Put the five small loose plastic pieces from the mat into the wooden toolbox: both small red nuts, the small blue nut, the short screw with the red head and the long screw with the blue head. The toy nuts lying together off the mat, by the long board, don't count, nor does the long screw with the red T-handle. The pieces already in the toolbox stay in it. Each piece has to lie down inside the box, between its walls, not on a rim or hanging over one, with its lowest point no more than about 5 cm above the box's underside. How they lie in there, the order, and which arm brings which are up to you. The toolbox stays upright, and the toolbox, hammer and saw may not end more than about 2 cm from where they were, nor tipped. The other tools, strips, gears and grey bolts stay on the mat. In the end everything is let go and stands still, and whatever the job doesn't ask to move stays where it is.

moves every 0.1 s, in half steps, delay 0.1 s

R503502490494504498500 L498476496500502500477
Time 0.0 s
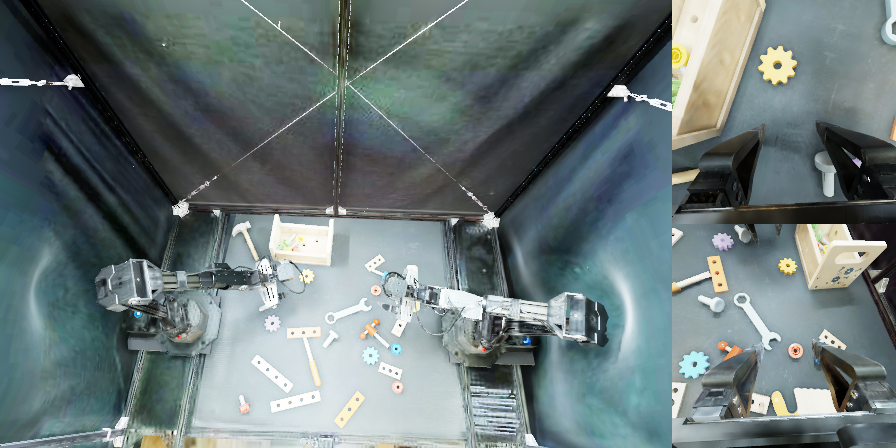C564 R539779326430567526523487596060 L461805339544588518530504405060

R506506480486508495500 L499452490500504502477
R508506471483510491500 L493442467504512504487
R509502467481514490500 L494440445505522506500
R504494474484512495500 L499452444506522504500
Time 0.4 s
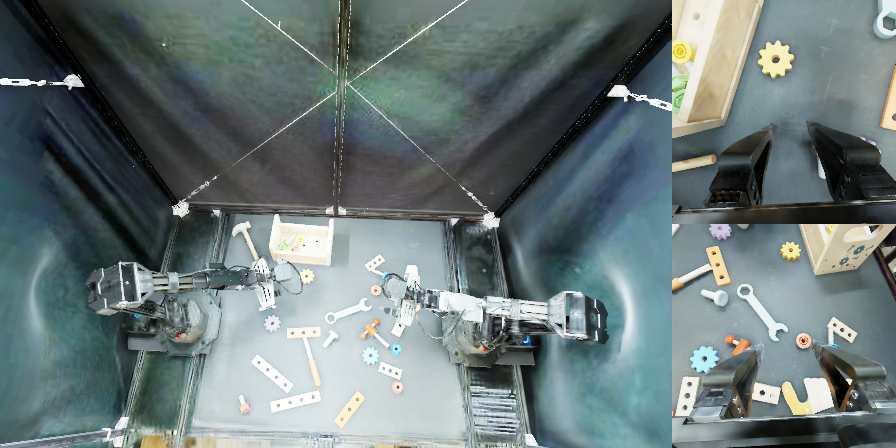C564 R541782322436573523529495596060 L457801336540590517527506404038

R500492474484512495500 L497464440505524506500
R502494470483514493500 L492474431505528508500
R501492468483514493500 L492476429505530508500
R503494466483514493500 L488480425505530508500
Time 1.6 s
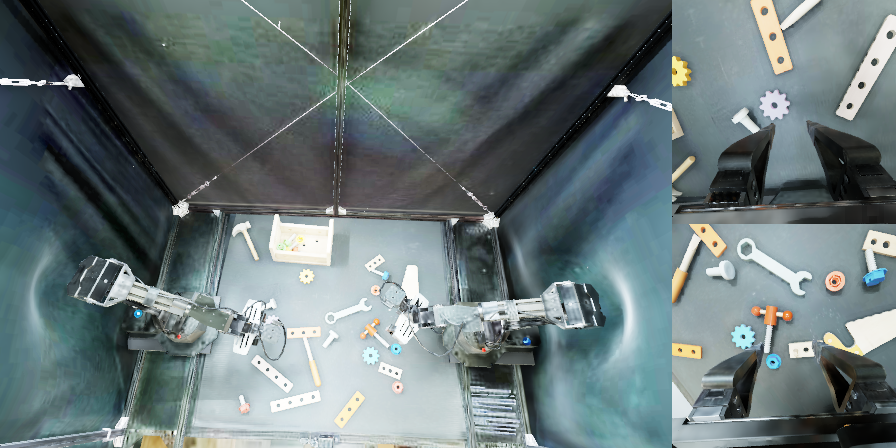C564 R548786305460591512559515579060 L446795299526596505474512404038

R503496466485518489500 L488482419500530506500
R503496466485518489500 L487482415499532508500
R501498468487516491500 L486484419497530508500
R501498466487518491500 L484484418498532506500
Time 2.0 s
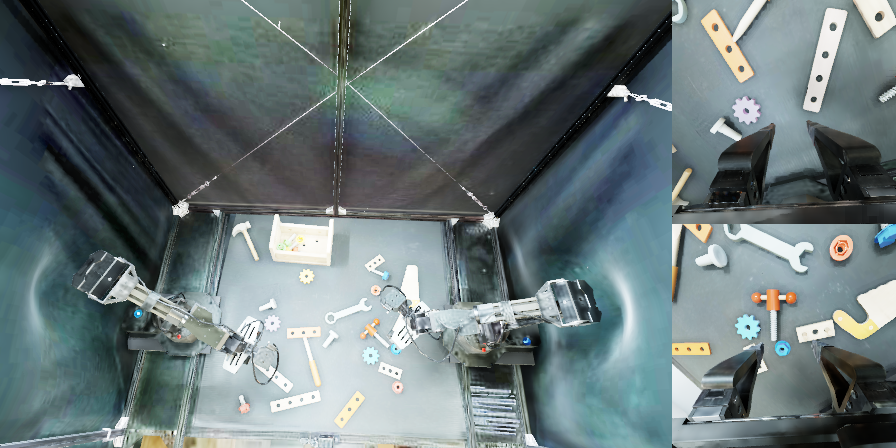C564 R550788299469595508569517570060 L443793286521598501457510410037

R503498464487518489500 L483484414498534506500
R503498466487518489500 L483484416498532506500
R500500470489516489492 L483486416498532506500
R500504472489516491492 L481486414496534506500
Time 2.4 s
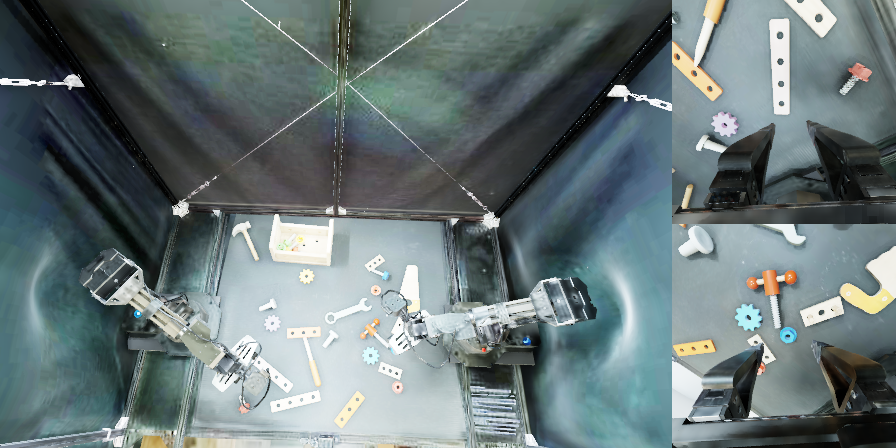C564 R552789293478597504578516560058 L439792273516599497441507419037

R498504476491514491495 L481486416496532506500
R498508480492512495500 L484492424496528506500
R497512484494508496500 L487498435496524504500
R497512486496506498500 L491500443496522502500
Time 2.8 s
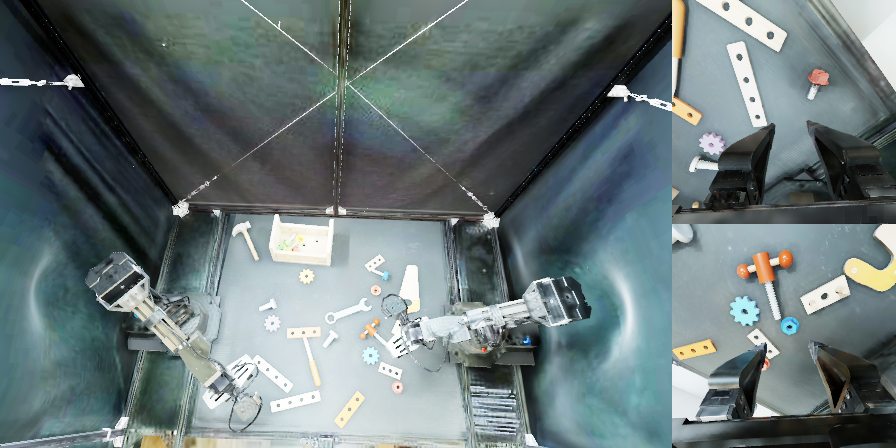C564 R553792289484599501584514553052 L436791262511599494429503429038

R497506492 L497496460496514500500
R496508496 L500502470496508500500
R498510496498500500500 L502508476496506500500
R500512498 L502510478496506498500
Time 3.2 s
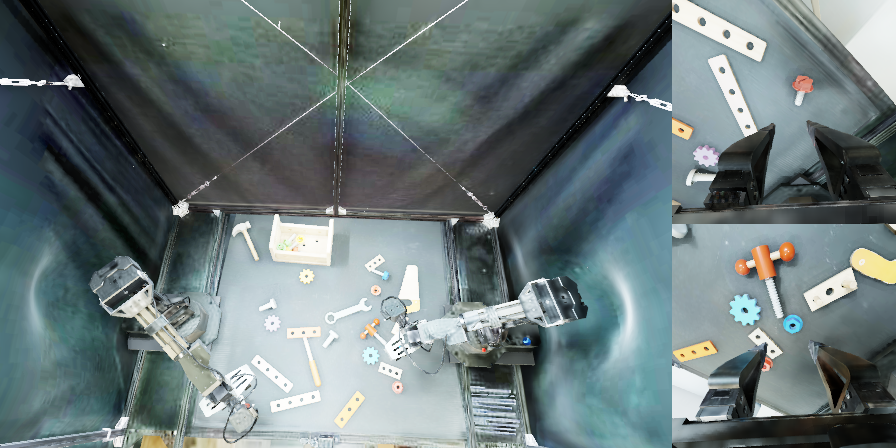C564 R553794287485599499586513550052 L434794256508599492424501436038

R502512498 L501510482496506498500
R500508500 L499506488498506498500
R500506500 L497508492
R502508500500500500500 L497510492
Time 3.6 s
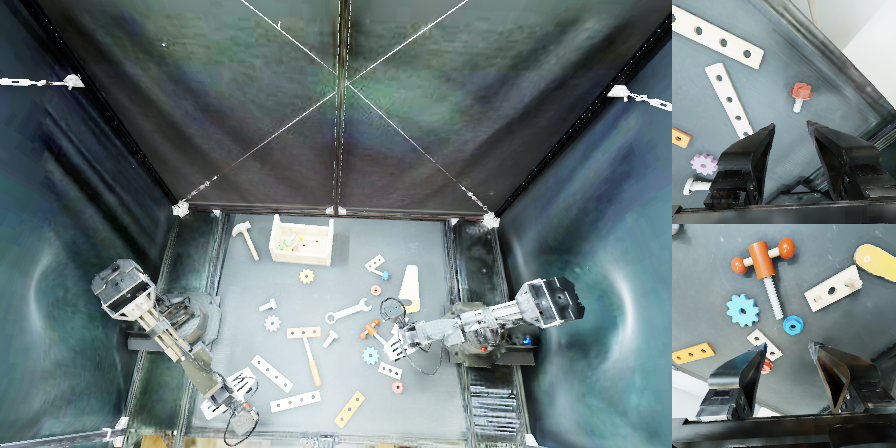C564 R553796287486599499586513549052 L434795254509599490423501437038

R502510500 L496512494
R502508500 L496510494
R500506500 L496508494
L496504494
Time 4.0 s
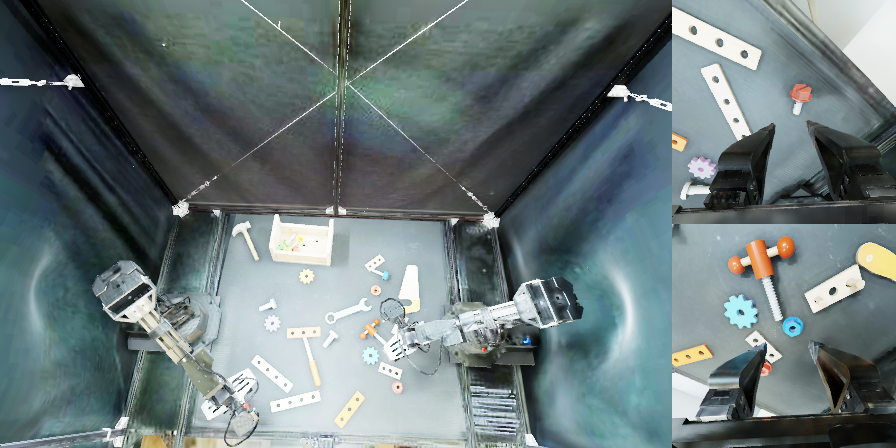C564 R553798287486599499586513549052 L434797254509599490422501437037

L496502496
L496500496
L498500496
L498500496
L498498496
L498498496
L496498496
L496498496
L496498496
L496498496
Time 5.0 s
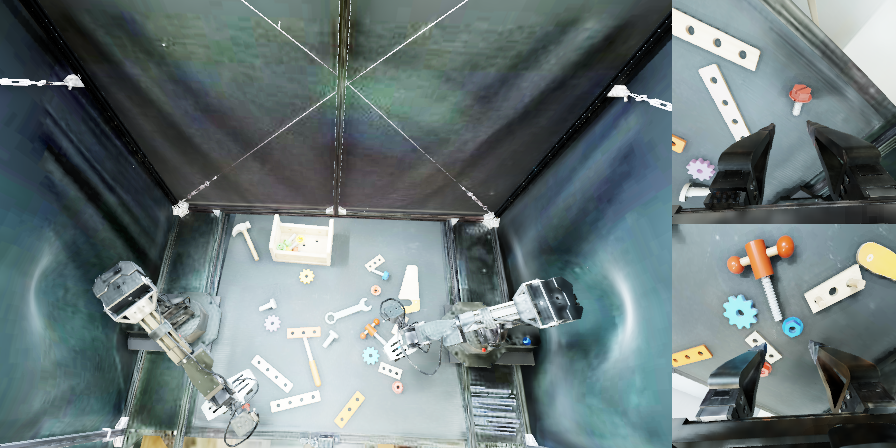C564 R553798287486599499586513549052 L434798254509599490422501437037

L496498496
hold
hold
hold
hold
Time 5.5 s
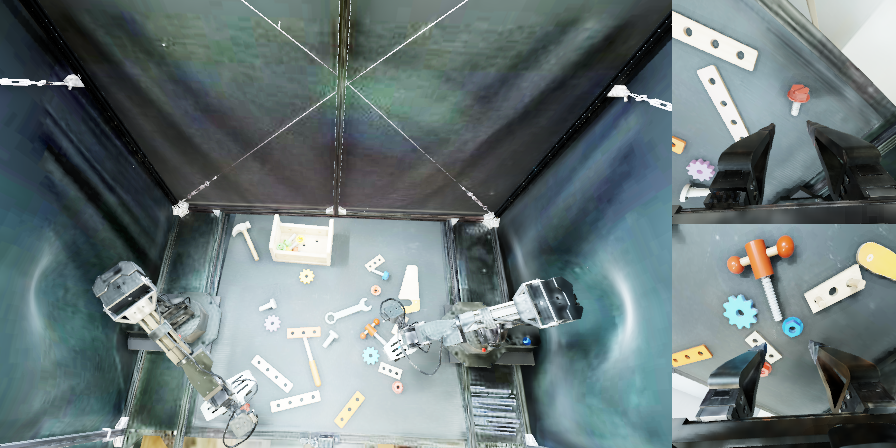C564 R553798287486599499586513549052 L434798254509599490421501438037

R500506500500498498500
R498512502500496498500
R498514502
R496514502500494498500
R498516504500492498500
R498516504500494498500
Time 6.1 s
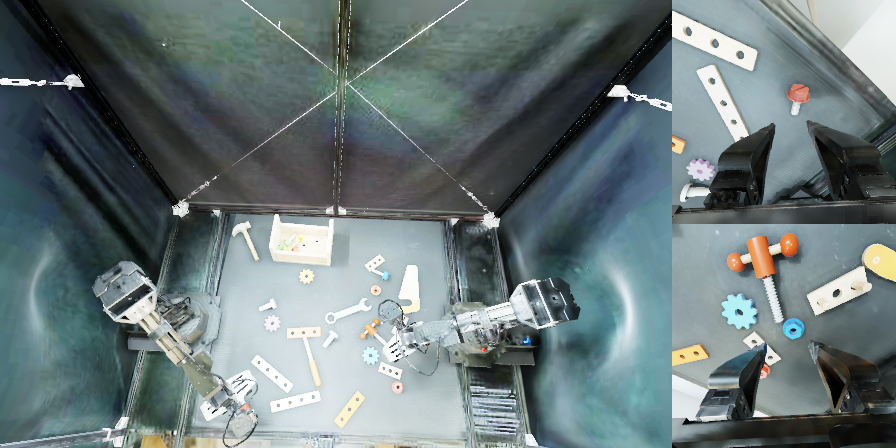C564 R553800287487599498584512553052 L434798254509599491421501438037

R500518504500496496500
R500518506502496496500
R500516506502496496500
R498516506502494498500
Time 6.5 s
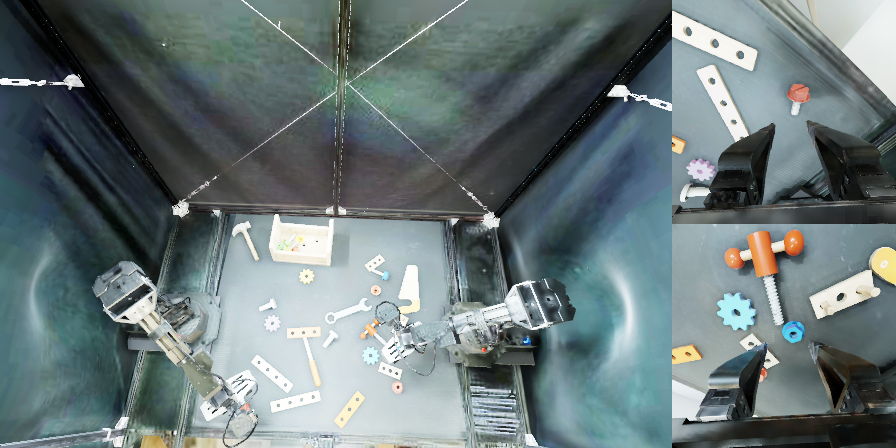C564 R553803287488599498582510556052 L434798254509599491421501438037

R498516506502494498500
R499514508500494498500
R499516508500494496500
R499518508502494496500
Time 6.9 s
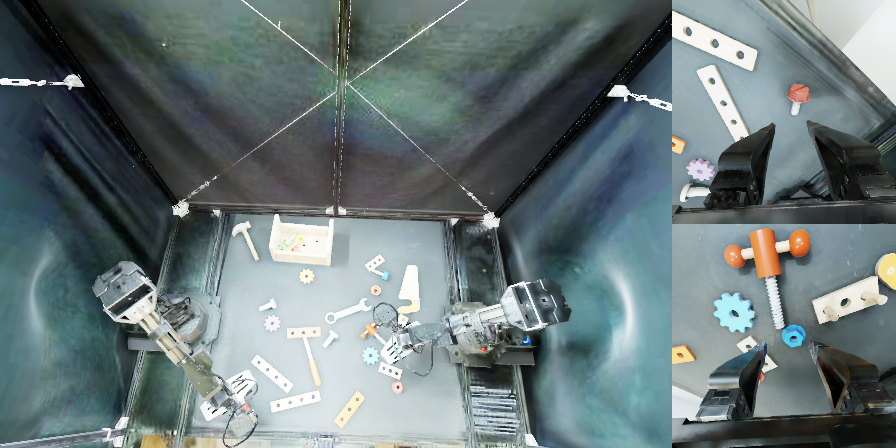C564 R552805287489599499579509560052 L434798254509599491421501438037

R500516506
R500516504500496498500
R502518504500496496500
R502516504
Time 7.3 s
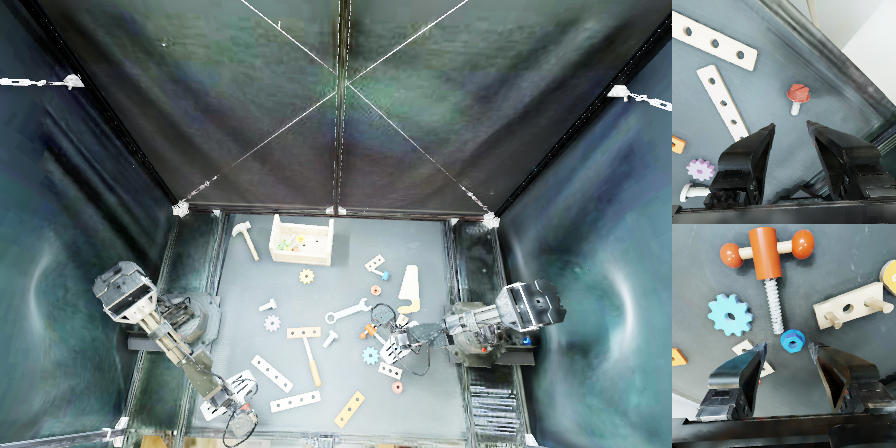C564 R552808287491600499578508563052 L434798254509599490421501438037

R502516506500500496500
R504516506500502494500
R506516504
R504514504
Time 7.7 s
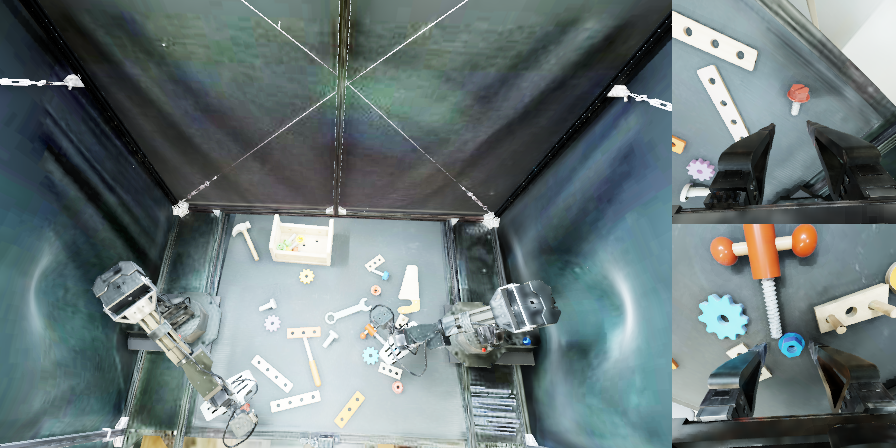C564 R553810287494600499577505564052 L434798254509599490421501438037

R500500500500500500500
R500500500
R500500500
R502498500
R504498502
R502496500
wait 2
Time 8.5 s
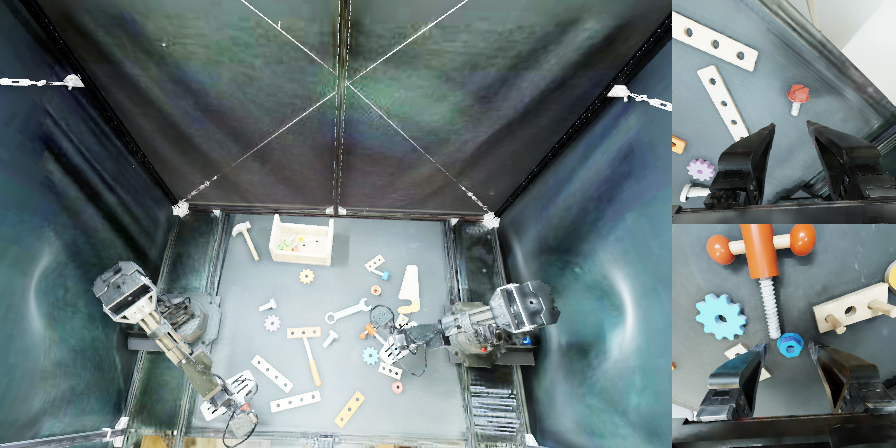C564 R553810287494600499577505564052 L434798253509599490421501438037

hold
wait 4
R500500500500500500460
R502500500500500500460
R500500500500500500462
